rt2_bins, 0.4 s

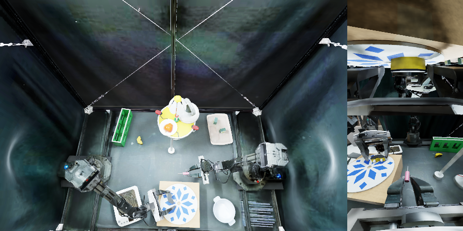R -17 -92 103, -14 94 -30, 99 15 -1, 13. L -154 1 111, 30 -79 -54, 93 35 1, 67. Camera -204 -2 1250, 43 0 -90, 1 -100 1

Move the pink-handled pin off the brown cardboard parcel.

0 160 125 109 128 128 102 255 128 128 128 129 128 128 0
